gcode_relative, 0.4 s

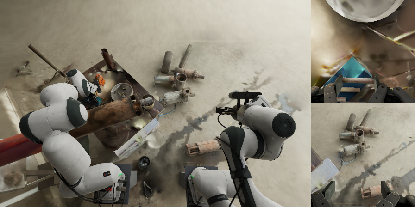R 351 -368 410, 50 0 -86, -1 -100 -1, 89. L 561 509 61, -2 -3 -100, -89 -46 4, 64. Camera 55 -12 1121, 41 2 -91, 2 -100 -2

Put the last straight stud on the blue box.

T2 G91 G1 X-0.9 Y2.6 Z-17.6 A0.1 B0.1 C-0.3 S23.7
